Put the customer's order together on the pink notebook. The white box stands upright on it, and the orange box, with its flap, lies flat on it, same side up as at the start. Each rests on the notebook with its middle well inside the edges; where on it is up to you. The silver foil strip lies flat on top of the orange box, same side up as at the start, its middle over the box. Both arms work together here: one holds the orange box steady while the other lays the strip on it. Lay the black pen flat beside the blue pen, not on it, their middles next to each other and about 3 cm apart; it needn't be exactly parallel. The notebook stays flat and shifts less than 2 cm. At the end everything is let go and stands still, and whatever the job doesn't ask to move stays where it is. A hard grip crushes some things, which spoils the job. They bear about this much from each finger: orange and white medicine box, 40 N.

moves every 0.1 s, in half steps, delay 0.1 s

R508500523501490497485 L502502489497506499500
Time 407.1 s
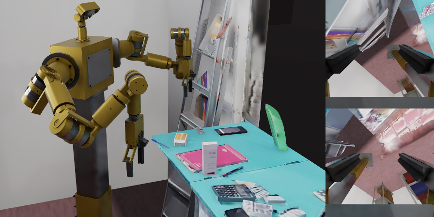C520 R475690584500600502468502405092e431638559 L538686810504600497467498406092e529641857

R517502543504484494485 L505504477496512495500
R531504580507470489490 L507508461493520492500e498490513
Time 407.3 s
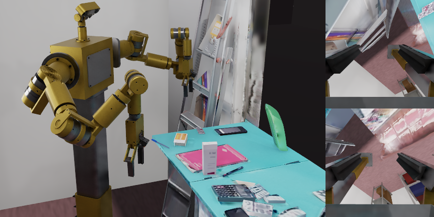C520 R476690587501600502472502404083e432639560 L538686809505600496465498407092e529641857

R542504606508460487500e525496523 L511510447488526491500e498490518
R548504623510454486500e529492528 L517510445488530490500
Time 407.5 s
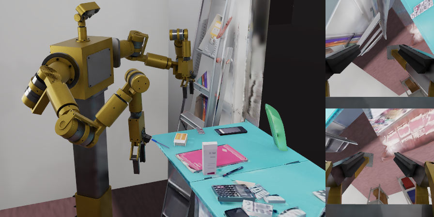C520 R480690597505600505485506401076e434639563 L539687803507599491456495411092e529641857

R547500619509454484500 L516514431487536488500
R547500626511454483500 L515516423485538486500
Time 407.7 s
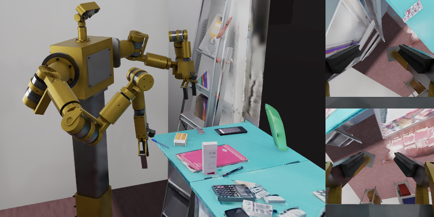C520 R485690609509599510503509400076e438639566 L541688797510598485445493417092e528641858

R546504628510452486500 L512518421485540486500
R546504628510452486500 L513518423485540486500
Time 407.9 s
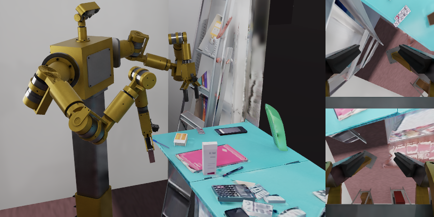C520 R490690623513598515522512403076e442640571 L543689789513597477433492427092e527644858

R546504628510454486500 L513518423485538488500
R546504628510454486500 L511520424485538488500
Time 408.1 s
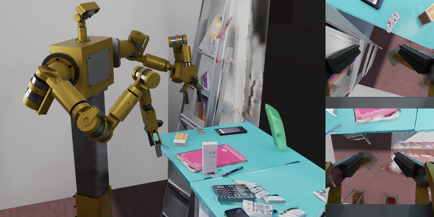C520 R495691636516597521541513410076e445641577 L545690781514594469422492438092e526647857

R546502630512454485500 L510520422485540488500
R546502628512454485500 L511520424485538488500
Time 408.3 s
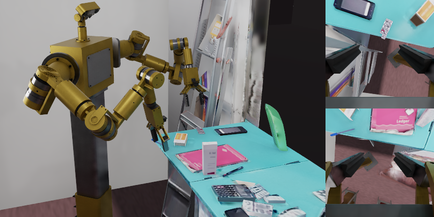C520 R500691649517595527557513419076e449642584 L547692772514591462413493452092e525650857

R545504626510454486500 L513518423483538489500
R543504627510454486500 L512522426485536488500
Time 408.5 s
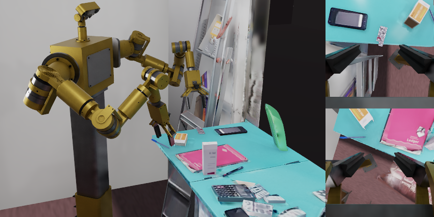C520 R506691662518592534572511432076e452643591 L548693764512588454406495466092e523653857

R544504629510454488500 L512526428486532490500e487532477
R544504629510456488500 L508536444492522494500e487532477
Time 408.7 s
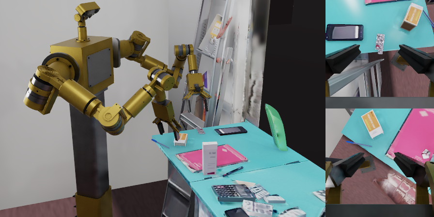C520 R510691676516590540584508447076e455643598 L550695756510585448402499479092e522656856

R544502629510456488500 L502544457495512498500
R540514619509460488500 L499534475497506499500
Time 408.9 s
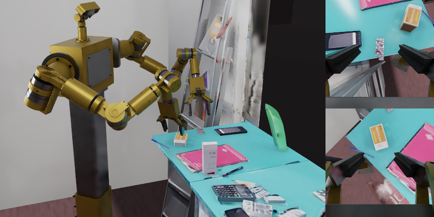C520 R515691689514588545593505463076e457641607 L551699751508583445401500486092e521659854

R536526612507466491500 L497526486
R520536574505482496500 L497514492
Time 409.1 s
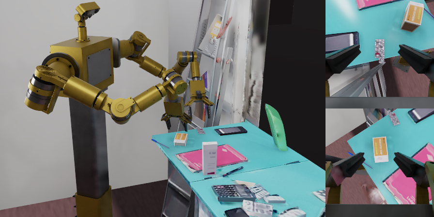C520 R520693700511586550597500478076e459639616 L552702749508582444401501487092e520660853

R506538540 L496508495
R502526512 L499502496
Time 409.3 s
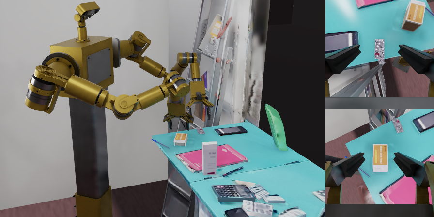C520 R522696707510585551599498483076e460637622 L551703749508583444401500487092e519661853

R501514502
R501508497
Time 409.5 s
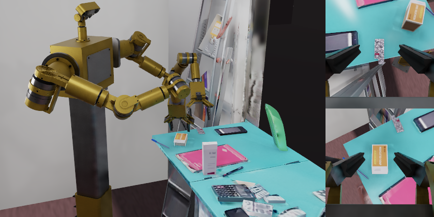C520 R522698708510585551599499483076e460638623 L551704749508583444401500487092e519661853

R501506497
R499504498
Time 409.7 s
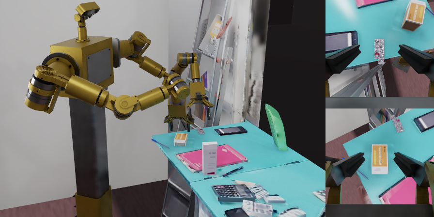C520 R522698709510585551599499483076e460638623 L551704748507583444401500487092e519661853

R499504498
R501504497
R501504496
R501504497
hold
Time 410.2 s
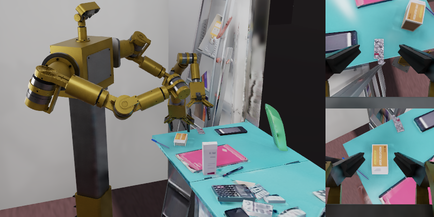C520 R522698709510585551599499483076e460638623 L551704748507583444401500487092e519661853

hold
hold
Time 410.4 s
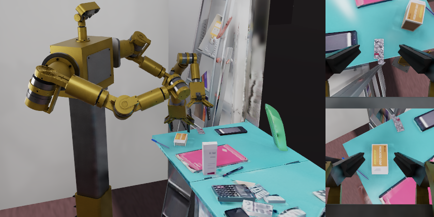C520 R522699708510585551598499483076e459638623 L551704748507583444401500487092e519661853

hold
R499516498500500500492 L502510499500500500492
R501532496500498500492 L503520501500502500492
R499546496501500502494 L501530502501502502483
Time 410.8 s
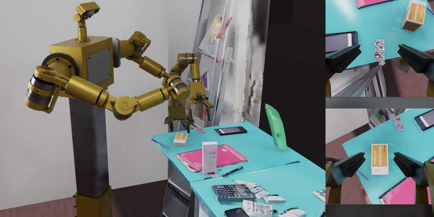C520 R523700709510585552598499483072e459639623 L552705748507582444401500487088e519661853

R499552498 L501536502501500502483
R497544499 L501530502500500500483
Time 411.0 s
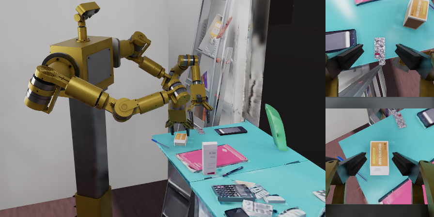C520 R523705708510585552598500482068e458641623 L552708748507582444401500488076e518662853

R497534499 L499522503502500499483
R500520500 L498514501502500499483
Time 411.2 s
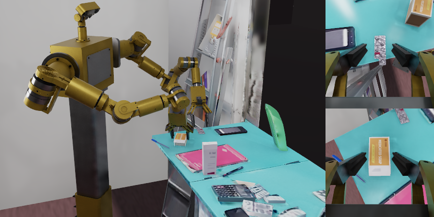C520 R523709708510585552598500482068e458643623 L552710748507583444401500488062e517663854

R500510500 L497506499500500500486
L500502500500500500494
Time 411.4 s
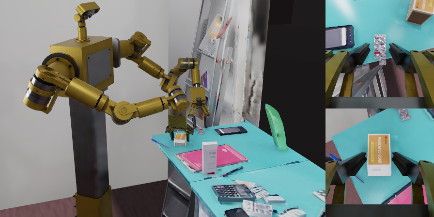C520 R523711708509585552598500482068e457644623 L552712748507583444401501488049e517664854

hold
hold
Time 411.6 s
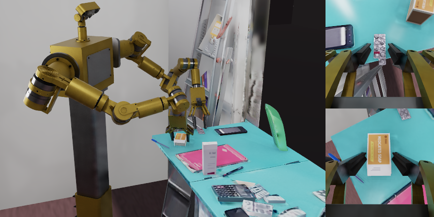C520 R523711708509585552598500482068e457644623 L552712748507583444401501488046e517664854

hold
L500508500500500500495
L498514501500500500495
R500500500500500500495 L498512501501500502494
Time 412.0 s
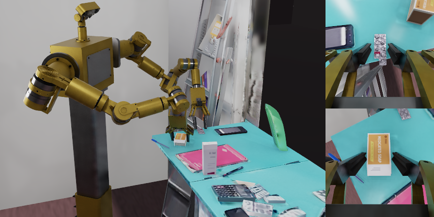C520 R523711708509585552598500482068e457644623 L552713748507583444401501488043e516664854

R498500501500498500495 L498504501501500502494
R498500501500500500494 L500500500500500500495
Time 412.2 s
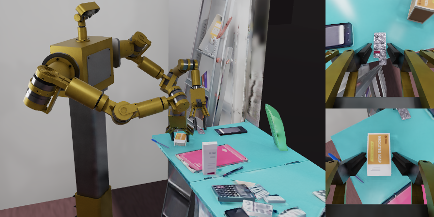C520 R523711708509585552598500482066e457644623 L552713748507583444401500488039e516664854

R500500500500500500494 L500500500500500500494
R500500500500500500494 L500500500500500500494
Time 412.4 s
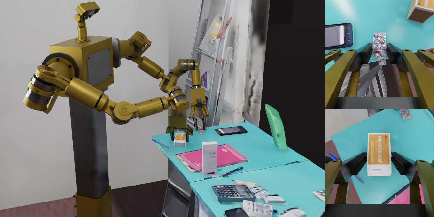C520 R523711708509585552598500482062e457644623 L552713748507583444401500488036e516664854

R500500500500500500494 L500500500500500500495
R500500500500500500494 L501502502500500500494
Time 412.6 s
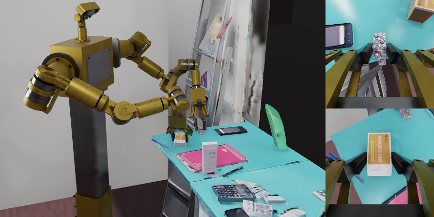C520 R523711708509585552598500482058e457644623 L552713748507583444401500488035e516664854

R500500500500500500494 L500500500500500500495
R500500500500500500494 L500500500500500500495
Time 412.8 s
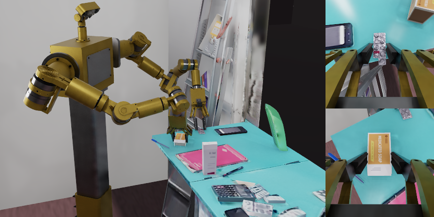C520 R523711708509585552598500482054e457644623 L552713748507583444401500488034e516664854

R500500500500500500494 L500500500500500500507
R500500500500500500494
